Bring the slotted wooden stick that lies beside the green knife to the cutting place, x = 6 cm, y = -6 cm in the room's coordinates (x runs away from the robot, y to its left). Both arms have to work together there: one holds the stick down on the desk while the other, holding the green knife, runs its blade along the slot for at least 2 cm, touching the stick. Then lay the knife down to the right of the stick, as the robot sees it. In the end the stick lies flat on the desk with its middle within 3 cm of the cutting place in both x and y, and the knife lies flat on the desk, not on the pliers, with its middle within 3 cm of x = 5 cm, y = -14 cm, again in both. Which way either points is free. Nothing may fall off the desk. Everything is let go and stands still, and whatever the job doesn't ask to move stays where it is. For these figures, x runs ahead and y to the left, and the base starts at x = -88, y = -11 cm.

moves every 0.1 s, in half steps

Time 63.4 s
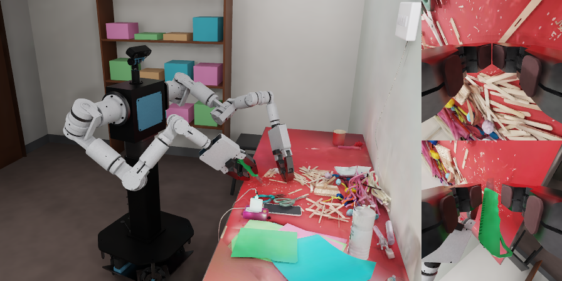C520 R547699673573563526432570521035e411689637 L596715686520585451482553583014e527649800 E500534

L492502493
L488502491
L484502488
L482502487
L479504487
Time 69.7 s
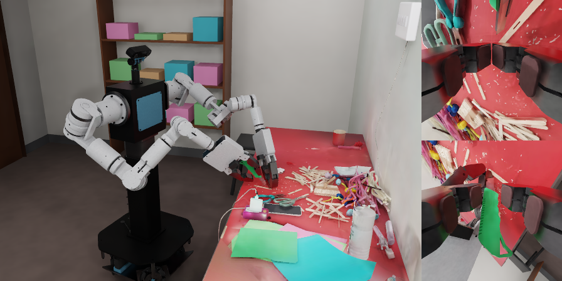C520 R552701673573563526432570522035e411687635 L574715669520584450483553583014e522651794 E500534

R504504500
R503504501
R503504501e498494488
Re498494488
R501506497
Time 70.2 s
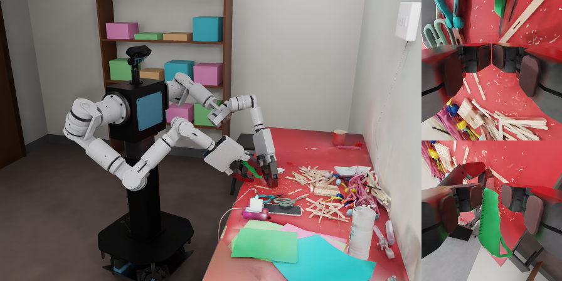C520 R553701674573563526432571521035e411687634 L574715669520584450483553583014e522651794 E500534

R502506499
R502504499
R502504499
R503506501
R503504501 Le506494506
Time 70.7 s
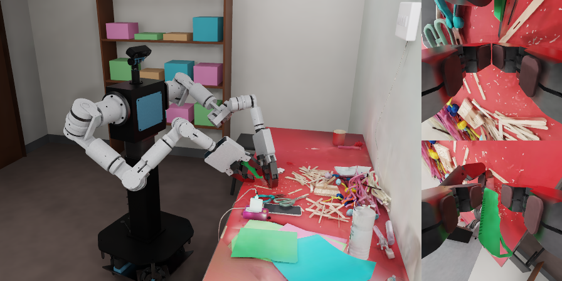C520 R553702673573563526432570521035e411687634 L574715669520584450483553583014e522651794 E500534

R500504500 Le506494506
hold
hold
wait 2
R499504498
R498508496
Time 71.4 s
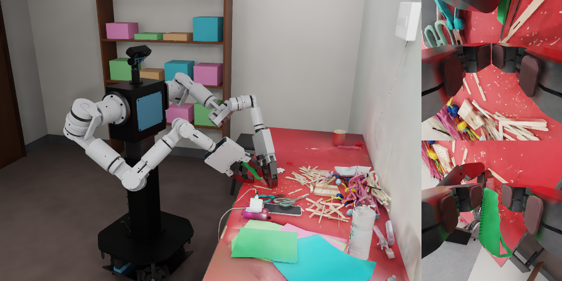C520 R553703673573563526432570521035e411687634 L573715669520584450482553583014e523650794 E500534

R498510496
R499510498
R497506499
R495504503
R491506505
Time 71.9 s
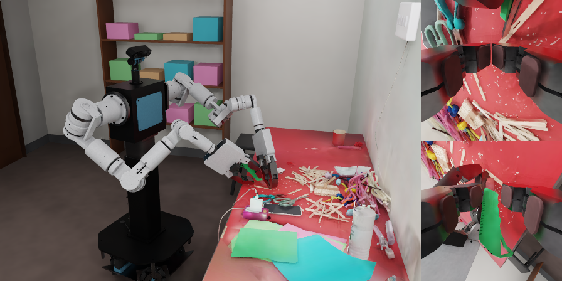C520 R552705673573563526432571521035e409689634 L573715669520584450482553583014e523650794 E500534

R489506504
R487506505
R485506506
R486506508
R486506508
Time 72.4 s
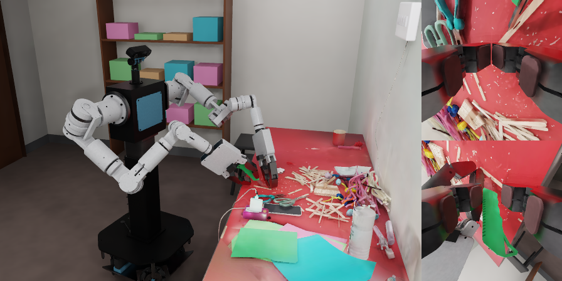C520 R549706675573563526432571521035e407691634 L573715669520584450482553583014e523650794 E500534

R489504506e492502490
R491504505e494500489
R489504501
R490504503
R490504503
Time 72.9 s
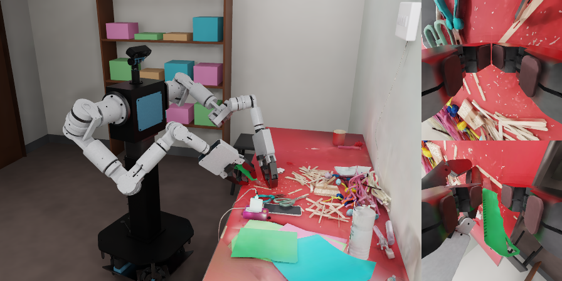C520 R546707676573563526432571521035e405692633 L573715669520584450482553583014e523650794 E500534

R491502505
R493502504
R493504504
R495504503
R495502503
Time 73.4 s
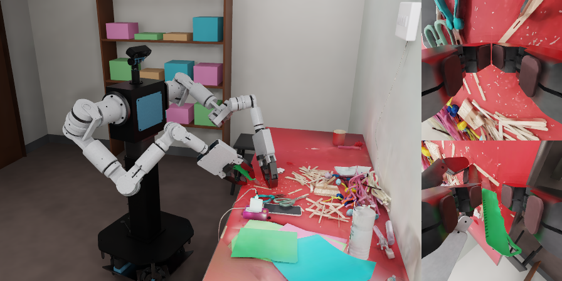C520 R545707677573563526432571521035e404693633 L574715669520584450482553583014e523650794 E500534

R494502501
R495504503
R496502502
R496502502
R496502502
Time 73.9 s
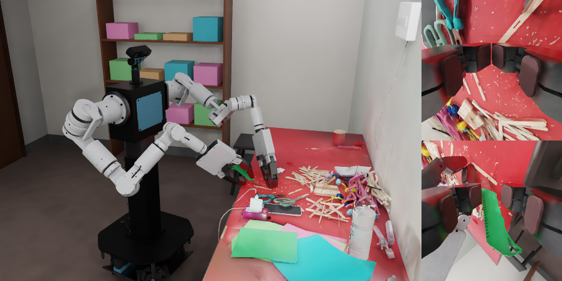C520 R544707678573563526432571521035e404694634 L574715669520584450482553583014e523650794 E500534

R496502500
R496502500
R496502502
R496502502
R496502502
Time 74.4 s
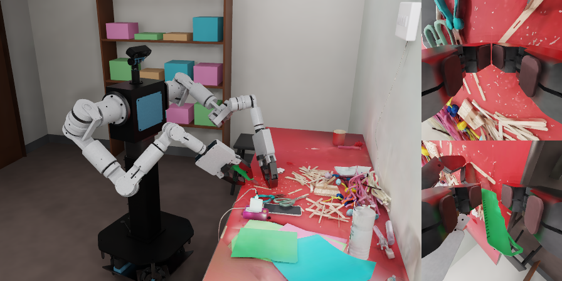C520 R542708678573563526432571521035e403695634 L574715669520584450482553583014e523650794 E500534

R496502502
R495502503
R495504503
R497504499
hold
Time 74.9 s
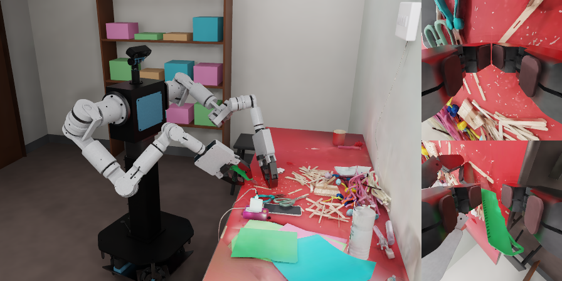C520 R542708679573563526432571521035e403695634 L574715669520584450482553583014e523650794 E500534

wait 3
R500492500
R500486500
R503486496486494499500 L500494500
R505488493471486498500 L500486500
R508490489468484495500 L501478502
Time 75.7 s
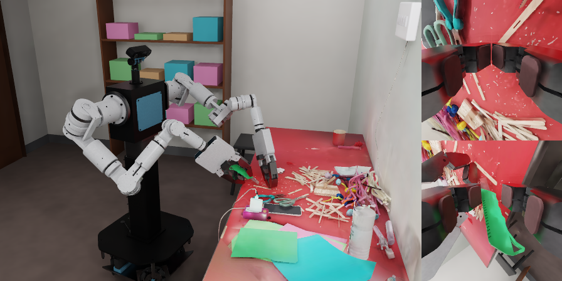C520 R542706678573565523432573510035e406691632 L573715669520585451482553583014e523650794 E500534

R507492484470486496500 L502474504
R504496491483492498500 L501484502
R503496494489494497500e507498508 L503484505500500500511
R503498494487494498500e508498510 L503478510500500500511
R504498495486494499500 L506474511
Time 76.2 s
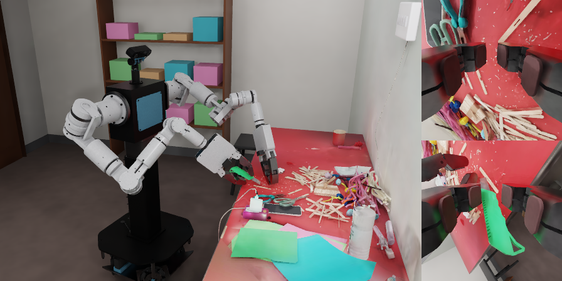C520 R543705675572567517434574491035e408688631 L574710671520585451482552583025e524647794 E500534

R505498493484492500500 L506474510
R504500495490494499500 L504484507
R504498495492496498500e503502510 L503486510500500500537
R502500492487494498500e506500511 L506482515500500500538
R504498495486492499500 L509478516500500500510
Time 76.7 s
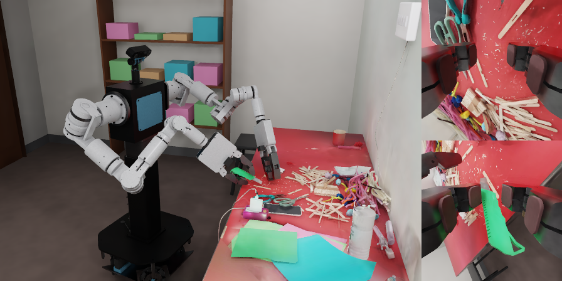C520 R544704673573568513436573476035e410686631 L575705675520585451482552584061e526645796 E500534

R503498494484492500500 L506478515
R502498495490496499500 L505486509e497508499
R503500496492496498500e502504508 L505486509499500498535e497512499
R505500493487492498500e505502509 L503480514498500501534
R503500494486492499500 L504480516498500501510
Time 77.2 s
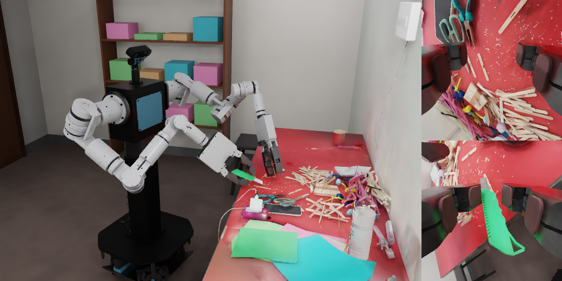C520 R545704671573568510439571465035e411685631 L576700677520585450483553583096e526645797 E500534

R502500492486494499500 L508480518
R503500496490496499500 L504488511
R505500493483492498500 L506488510500500500507
R508498486473486497500 L506482515500500500507e499500498
R506498490483492498500e504502511 L506488510e495504496
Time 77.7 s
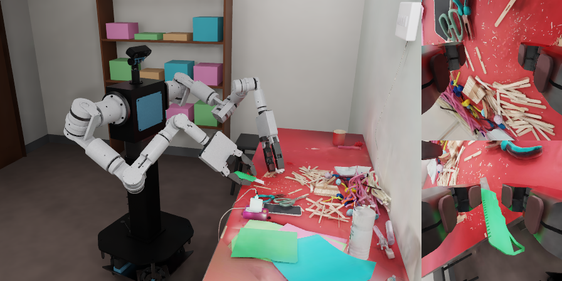C520 R546703669573568504444564448035e413682630 L578696683520585451482553583101e528644799 E500534

R505500488483492498500e503506514
R506502490473486497500
R507502484469484497500
R509502484469484497500
R508502482470486496500e498506505
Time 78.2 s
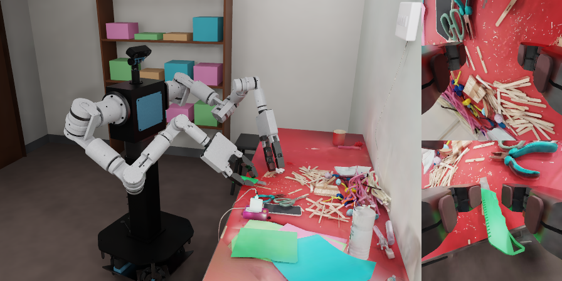C520 R548704664575566496454549426035e413681629 L578695683520585451482553583101e527644799 E500534

R506504483470486496500e497512511
R508508489471486498500
R508506486469486497500 Le492506490
R506508483469484497500 Le492506490
R506510485471484498500e488516502 L496500497
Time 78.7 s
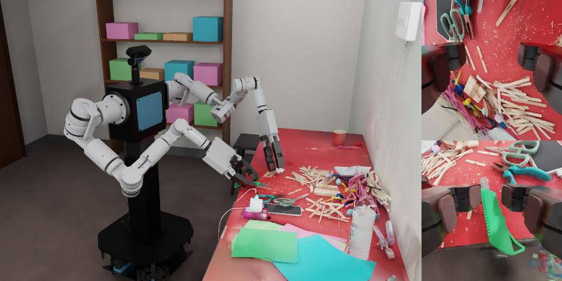C520 R551705660578561489467526409035e411682628 L578695683520585451483553583101e527645798 E500534

R503506489483492498500e491522516
R501508497486494499500
R503510494478490498500
R503510494480490497500
R501510493483492498500
